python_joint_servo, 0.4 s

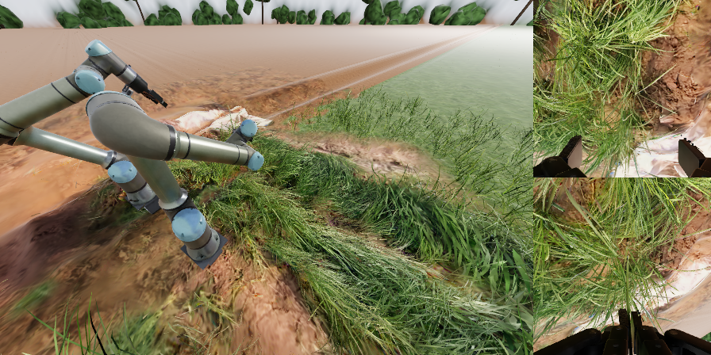R joints 75 -89 124 -153 -42 -19, 565 -83 442, 48 64 -59, -45 76 46, 6. L joints 72 -127 111 -103 -83 -15, 371 334 617, 49 -2 -87, 0 100 -2, 87. Camera -82 -706 969, 58 39 -71, 55 -83 0
right.servo_j([1.317, -1.553, 2.171, -2.677, -0.739, -0.340])
right.gripper.move(0.006)
left.servo_j([1.262, -2.220, 1.943, -1.802, -1.450, -0.270])
left.gripper.move(0.087)

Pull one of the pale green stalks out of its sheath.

right.servo_j([1.306, -1.583, 2.161, -2.629, -0.694, -0.279])
right.gripper.move(0.000)
